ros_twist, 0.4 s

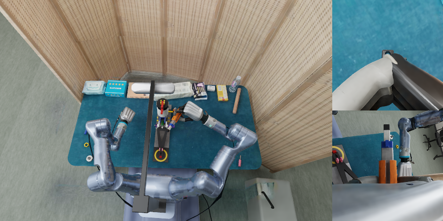R 356 -87 401, -18 78 -60, 33 62 72, 27, tips -10 102 117, -23 122 145, -29 85 92, -45 83 82, -60 78 70. L 462 256 121, 21 21 -96, 91 -40 11, 14, tips -3 96 109, 16 109 140, 19 65 66, 34 65 59, 50 71 53. Camera -83 -48 1322, 46 2 -89, 5 -100 0

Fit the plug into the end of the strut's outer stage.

right_twist: {linear: {x: 0.000, y: 0.000, z: 0.000}, angular: {x: 0.00, y: 0.00, z: 0.00}}
right_gripper: {position: 0.000}
right_thumb: {thumb_x: 0.000, thumb_y: 0.000, thumb_z: 0.000}
right_index: {index_x: 0.000, index_y: 0.000, index_z: 0.000}
right_middle: {middle_x: 0.000, middle_y: 0.000, middle_z: 0.000}
right_ring: {ring_x: 0.000, ring_y: 0.000, ring_z: 0.000}
right_little: {little_x: 0.000, little_y: 0.000, little_z: 0.000}
left_twist: {linear: {x: -0.039, y: -0.064, z: 0.092}, angular: {x: -0.14, y: -0.11, z: -0.31}}
left_gripper: {position: 0.000}
left_thumb: {thumb_x: 0.000, thumb_y: 0.000, thumb_z: 0.000}
left_index: {index_x: 0.000, index_y: 0.000, index_z: 0.000}
left_middle: {middle_x: 0.000, middle_y: 0.000, middle_z: 0.000}
left_ring: {ring_x: 0.000, ring_y: 0.000, ring_z: 0.000}
left_little: {little_x: 0.000, little_y: 0.000, little_z: 0.000}
